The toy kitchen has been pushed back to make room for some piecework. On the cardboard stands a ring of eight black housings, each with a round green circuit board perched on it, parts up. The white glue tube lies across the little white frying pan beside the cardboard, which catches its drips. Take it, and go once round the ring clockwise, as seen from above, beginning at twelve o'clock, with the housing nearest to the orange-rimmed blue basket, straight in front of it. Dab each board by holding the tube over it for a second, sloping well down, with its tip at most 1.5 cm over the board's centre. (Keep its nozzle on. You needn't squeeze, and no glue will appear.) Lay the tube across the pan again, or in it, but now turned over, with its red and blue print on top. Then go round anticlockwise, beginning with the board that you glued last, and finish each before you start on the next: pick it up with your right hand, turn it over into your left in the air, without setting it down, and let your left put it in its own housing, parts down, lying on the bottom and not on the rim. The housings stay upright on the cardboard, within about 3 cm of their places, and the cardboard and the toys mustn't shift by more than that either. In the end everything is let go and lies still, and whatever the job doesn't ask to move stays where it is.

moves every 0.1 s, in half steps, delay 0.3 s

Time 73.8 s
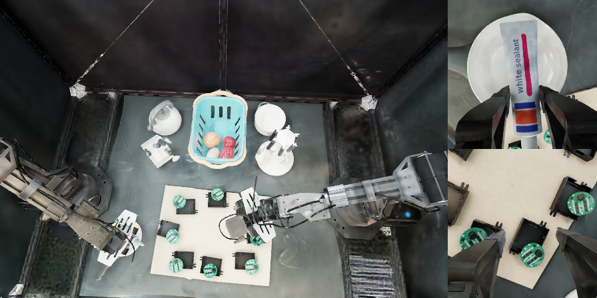C570 R516714270458591496457484589056 L431727255496600502539499592029

L482520505502502505490
L484524506504502506490
L487526505504502506490
L484522506504502506490
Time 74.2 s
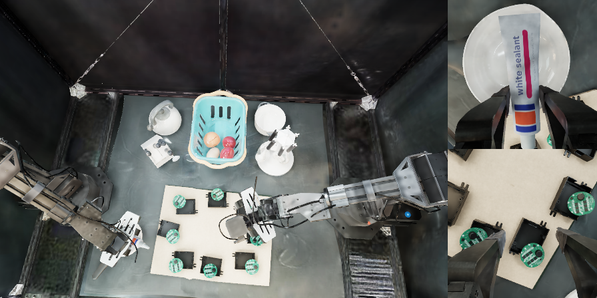C570 R516714270458591496457484589056 L432730254497600502539500592029

L484514506504502506490
L484510506504502506490
L487508505502502505490
L487508505
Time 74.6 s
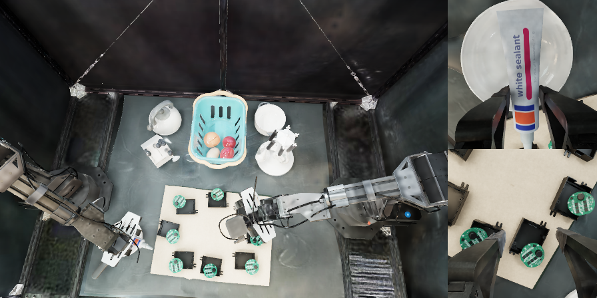C570 R516714270458591496457484589056 L432732254497600502539500592029

L487508505
L489506504
L493502501
hold
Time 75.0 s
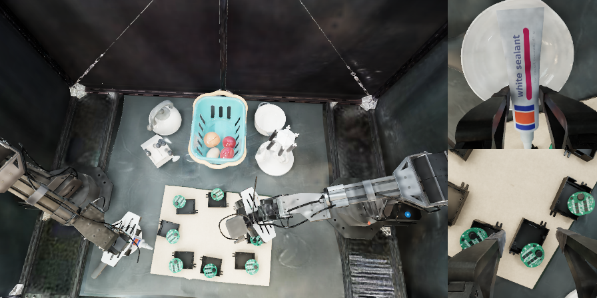C570 R516714270458591496457484589056 L431733255495600502540500592029

hold
hold
hold
hold
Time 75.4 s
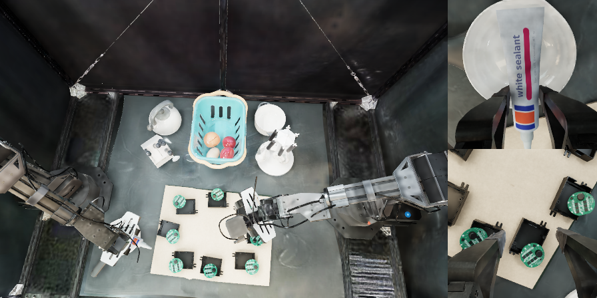C570 R516714270458591496457484589056 L430734255494600503540500592029

L500496500504502502490
L502492501506502505490
L497484501511502509490
L497476501513502510490
L490478502512502508490
L488484503507502503490
